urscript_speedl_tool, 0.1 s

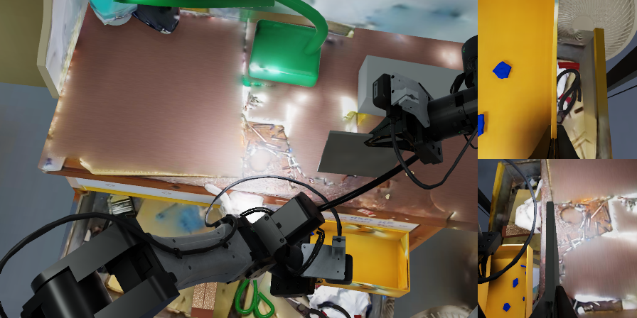R 262 664 372, -68 73 5, 11 4 99, 3. L 211 874 214, 65 75 -9, -11 -1 -99, 3. Camera 843, 8 89 44, 100 -9 0

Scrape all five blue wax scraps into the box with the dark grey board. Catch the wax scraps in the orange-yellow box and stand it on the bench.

speedl(in_tool([-0.027, 0.044, -0.034, -0.40, -0.04, -0.38]), a=5) # right
rq_move(255) # right
speedl(in_tool([0.099, 0.009, -0.118, 0.00, 0.00, 0.00]), a=5) # left
rq_move(255) # left
